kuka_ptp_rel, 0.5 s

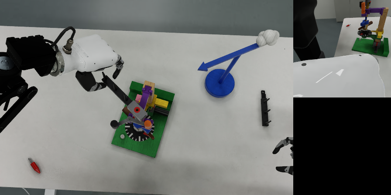R joints 41 -98 20 105 -54 14 35, 283 -295 223, -14 91 -39, 99 12 -8, 30, tips -42 128 184, -42 178 195, -48 131 147, -67 136 137, -87 143 129. L joints -99 44 -9 -79 79 -39 -12, 431 108 299, -25 -28 -93, 74 -68 1, 23, tips 18 112 196, 17 171 199, 28 130 154, 49 134 148, 71 139 144. Camera 195 9 956, 30 2 -96, 6 -100 0

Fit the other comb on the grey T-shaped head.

R: PTP_REL {A1 -3.07, A2 -2.39, A3 -5.05, A4 6.94, A5 19.94, A6 -1.11, A7 -8.85}
R: GRIP(36.5)
L: GRIP(30.2)
